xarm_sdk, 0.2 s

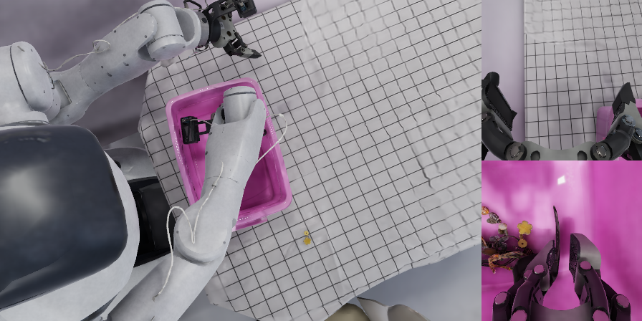R 329 176 47, -20 13 -97, 16 98 10, 17. L 458 335 245, 81 4 -59, 5 -100 0, 121. Camera 294 -64 1237, 5 11 -99, 96 -29 2
right.set_servo_cartesian([329.4, 175.7, 47.0, 174.3, -12.3, 172.2])
right.set_gripper_position(116)
left.set_servo_cartesian([458.0, 335.0, 245.1, -179.9, -53.8, 2.5])
left.set_gripper_position(850)

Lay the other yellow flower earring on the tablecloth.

right.set_servo_cartesian([335.0, 163.8, 63.5, 174.9, -13.7, 172.9])
right.set_gripper_position(211)
left.set_servo_cartesian([458.1, 334.9, 245.2, -179.8, -53.8, 2.5])
